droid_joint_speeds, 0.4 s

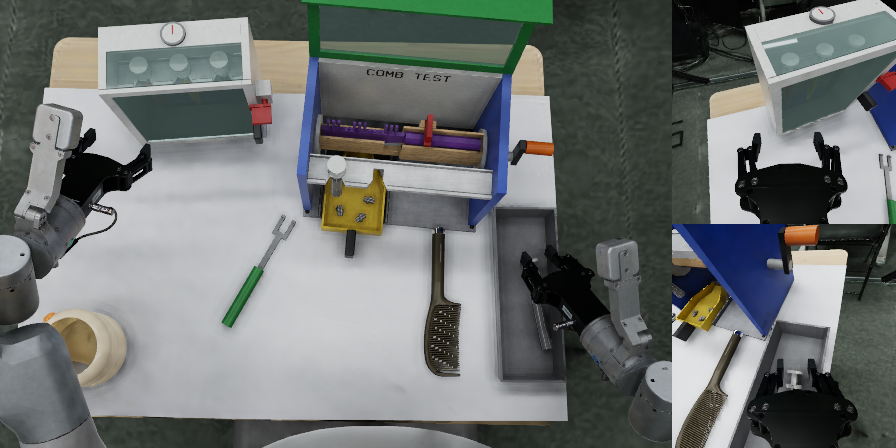R joints -40 23 12 -122 23 30 19, 339 -250 72, 75 34 -56, 29 -94 -18, 33. L joints 4 17 -22 -115 11 55 -49, 468 331 172, 78 -21 -58, -27 -96 -1, 69. Camera 176 40 1036, 22 0 -98, 1 -100 0

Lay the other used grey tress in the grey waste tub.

[-0.05, 0.03, 0.10, -0.17, 0.21, -0.05, 0.28, 0.53, 0.00, 0.00, 0.00, 0.00, 0.00, 0.00, 0.00, 0.00]
